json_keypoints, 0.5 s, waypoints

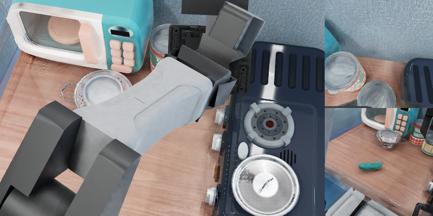R 451 -135 60, 71 10 -70, 15 -99 1, 74. Camera -11 -161 793, 47 10 -88, 21 -98 0
{"arm": {"points": [366.7, -147.3, 144.3, 444.3, -88.3, 60.0, 458.6, -181.1, 60.5]}}

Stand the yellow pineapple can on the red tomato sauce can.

{"arm": {"points": [376.0, -143.2, 138.4, 451.4, -82.6, 53.3, 467.4, -175.0, 53.4]}}
